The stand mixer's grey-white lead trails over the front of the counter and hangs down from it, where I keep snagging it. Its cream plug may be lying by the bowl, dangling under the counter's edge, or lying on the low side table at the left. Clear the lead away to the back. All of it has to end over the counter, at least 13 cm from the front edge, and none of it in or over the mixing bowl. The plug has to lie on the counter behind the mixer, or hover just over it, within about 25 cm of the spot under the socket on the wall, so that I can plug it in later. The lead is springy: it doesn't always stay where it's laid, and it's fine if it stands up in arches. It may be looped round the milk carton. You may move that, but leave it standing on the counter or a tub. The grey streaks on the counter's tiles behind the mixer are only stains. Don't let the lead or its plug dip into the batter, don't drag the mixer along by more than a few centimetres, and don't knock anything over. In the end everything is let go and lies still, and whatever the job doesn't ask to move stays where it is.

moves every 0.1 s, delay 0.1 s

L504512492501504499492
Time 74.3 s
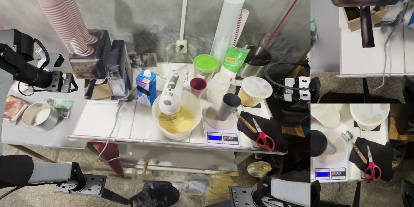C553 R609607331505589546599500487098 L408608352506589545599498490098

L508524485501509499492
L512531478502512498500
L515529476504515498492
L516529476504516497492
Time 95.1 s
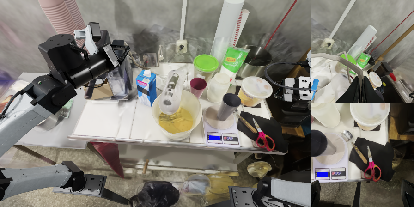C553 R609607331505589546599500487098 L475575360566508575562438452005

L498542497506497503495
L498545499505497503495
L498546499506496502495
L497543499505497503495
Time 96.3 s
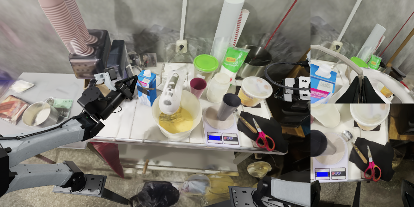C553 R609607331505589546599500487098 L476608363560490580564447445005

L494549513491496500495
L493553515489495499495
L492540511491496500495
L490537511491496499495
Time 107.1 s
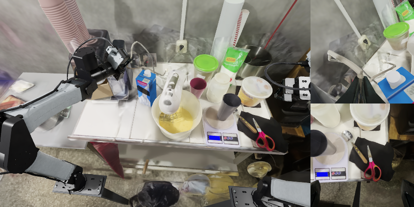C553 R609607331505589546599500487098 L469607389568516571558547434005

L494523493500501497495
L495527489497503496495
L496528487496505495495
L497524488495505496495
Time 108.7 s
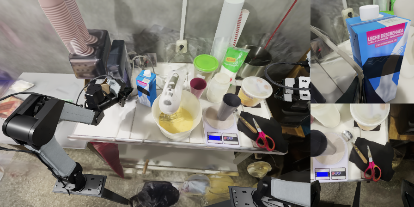C553 R609607331505589546599500487098 L464647382572517567567508426006

L501532498484500490495
L501527497486500491495
L502517497490501494495
L502514497492501495495
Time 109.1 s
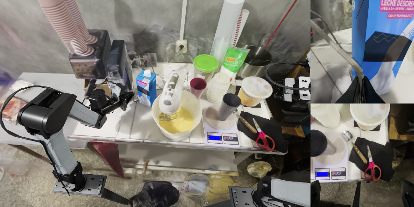C553 R609607331505589546599500487098 L464656383572519567569492428006

L502513497493501495495
L502514497493501496495
L502515497493501496495
L502514497493502497495
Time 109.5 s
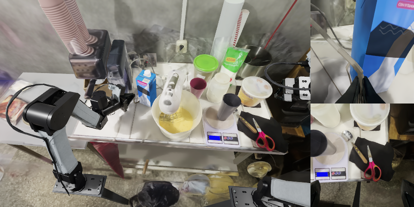C553 R609607331505589546599500487098 L464659383572519567569485429006

L502516496493502497495
L502514496494502497495
L502512497495502497495
L502510496495502499495
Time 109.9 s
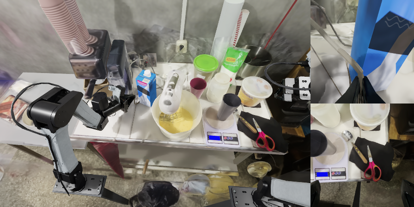C553 R609607331505589546599500487098 L465662383572519567569480431006

L501510496496502500495
L501509496496502500495
L501509496496502500495
L501509496496502500495
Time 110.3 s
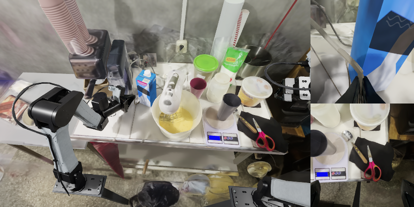C553 R609607331505589546599500487098 L465662383572519566569479431006

L501509496497502500495
L501507497497502500495
L501506498
L500504499
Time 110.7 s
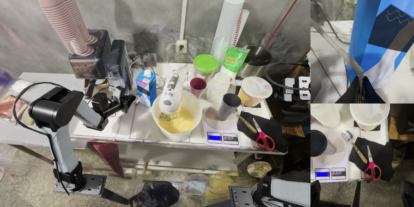C553 R609607331505589546599500487098 L465663382574520565568477430006

L500503500
L499502501
L499502501
hold
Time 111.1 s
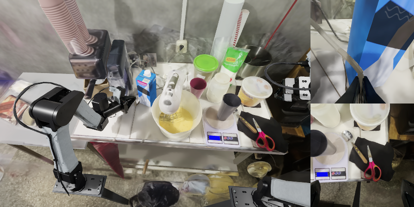C553 R609607331505589546599500487098 L465664382574521564567477430006

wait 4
L499500501501499501520
L500500501501499501520
L500498501501499500514
L501490502503500499500
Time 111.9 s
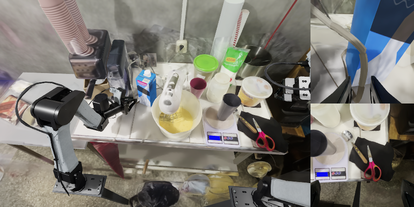C553 R609607331505589546599500487098 L465667381574523563568475431024

L501489501504500499500
L501489501503500499500
L491488491503500499500
L480486482
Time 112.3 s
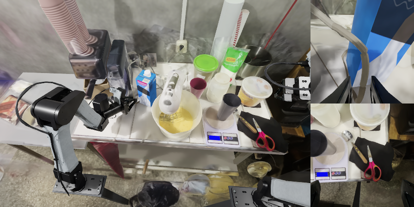C553 R609607331505589546599500487098 L465666381573523564568475431024

L472483475
L472481473503502499500
L478480467504504500500
L482481463503504500500
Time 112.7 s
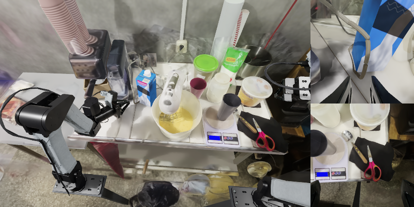C553 R609607331505589546599500487098 L455663374571523567571475434024

L485483463503505500500
L485482464503505500500
L484482463502504500500
L485479463503505500500
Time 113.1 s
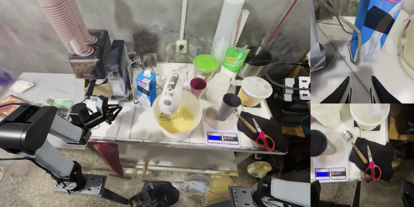C553 R609607331505589546599500487098 L447658363571523567570474434024

L479471463505504502500
L473466462506504504500
L467455466511504507500
L466450471515505510500
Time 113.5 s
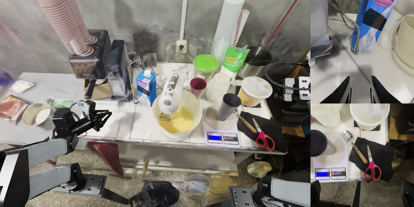C553 R609607331505589546599500487098 L437652351568527568573471438024

L465442479519506512500
L465435483522507514500
L465435484523508515500
L463435484525508517500
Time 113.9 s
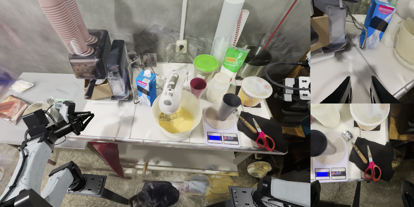C553 R609607331505589546599500487098 L422639342563532571578474443024

L476451493526509517500
L487465501527509517500
L496477503521508513500
L500483502515505507500
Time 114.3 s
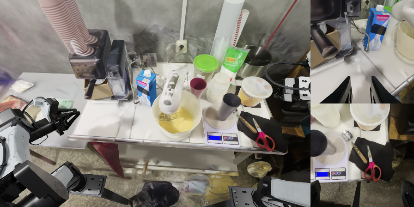C553 R609607331505589546599500487098 L414629339563530571577488437024

L500485502510503503500
L501487501507502501500
L501487501506502500500
L501489501505501499500
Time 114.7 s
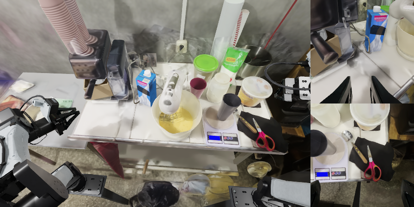C553 R609607331505589546599500487098 L414628339564528572575497434024

L500492501503501499500
L500496500
L500498500
hold
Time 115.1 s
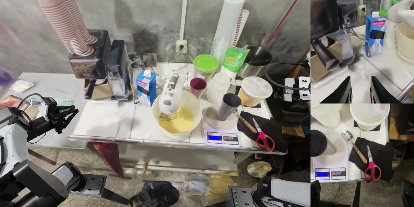C553 R609607331505589546599500487098 L414625340565525572574499433024

hold
hold
hold
hold
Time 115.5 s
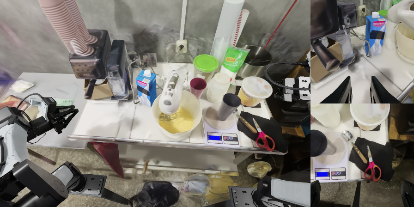C553 R609607331505589546599500487098 L414625340565525572574499433024

hold
hold
hold
hold
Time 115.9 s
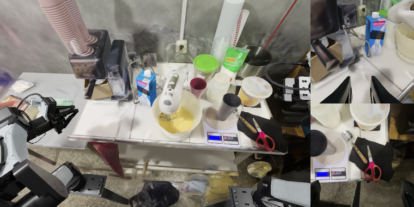C553 R609607331505589546599500487098 L414625340565525572574499433024

hold
hold
hold
hold
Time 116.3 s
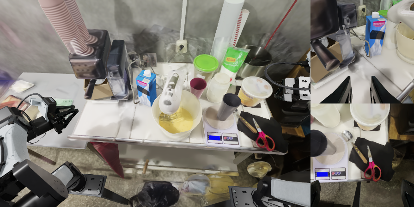C553 R609607331505589546599500487098 L414625340565525572574499433024

done
